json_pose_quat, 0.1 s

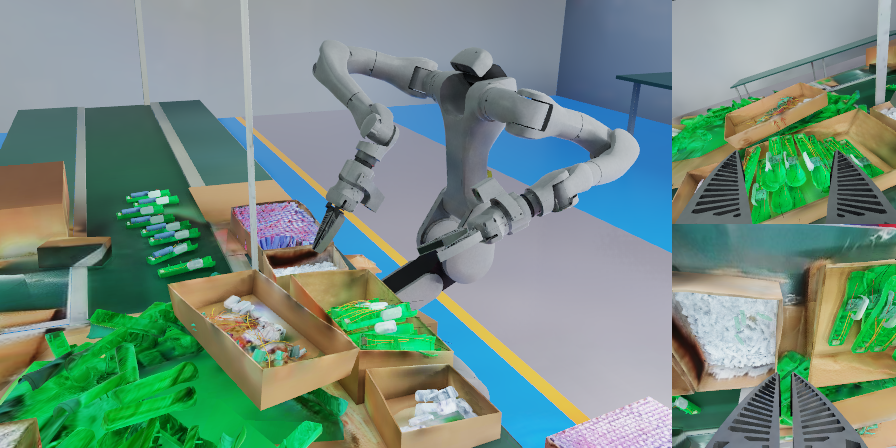R 469 96 145, 55 11 -83, -2 99 11, 13. L 312 410 226, 94 -3 -35, -13 -95 -28, 119. Camera 1006 1684 818, -32 -88 -34, -94 34 0
{"right": {"position": [0.469, 0.096, 0.145], "rotation": [0.286, 0.008, 0.957, 0.058], "gripper": 0.013}, "left": {"position": [0.312, 0.410, 0.226], "rotation": [0.078, -0.810, 0.134, -0.566], "gripper": 0.119}}

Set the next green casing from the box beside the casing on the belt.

{"right": {"position": [0.449, 0.162, 0.141], "rotation": [0.290, 0.016, 0.955, 0.068]}, "left": {"rotation": [0.078, -0.810, 0.133, -0.566]}}
